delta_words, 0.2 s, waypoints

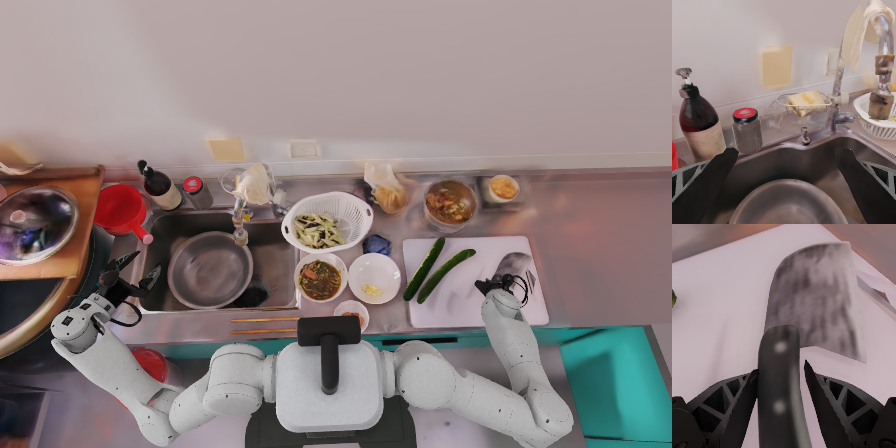R 565 1313 437, 32 77 56, 87 0 -50, 37. L -540 1080 435, 40 27 87, 91 1 -42, 82. Camera 1537, 1 89 45, 100 -1 0

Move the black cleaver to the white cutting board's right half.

R up 1 away 1 open 32
